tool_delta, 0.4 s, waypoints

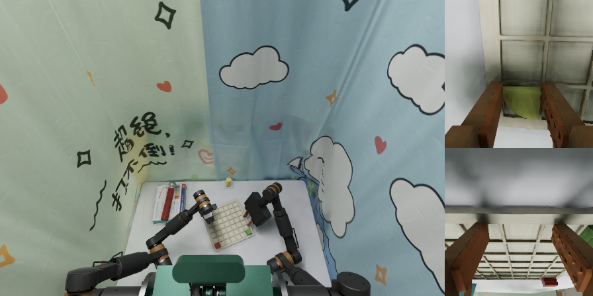R 105 1152 472, -44 88 -17, 37 0 -93, 40. L -103 1152 507, 6 99 12, 38 9 -92, 23. Camera 1174, -2 76 64, 100 2 0

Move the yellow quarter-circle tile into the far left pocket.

R502501501499500501499 L500500500500500500516
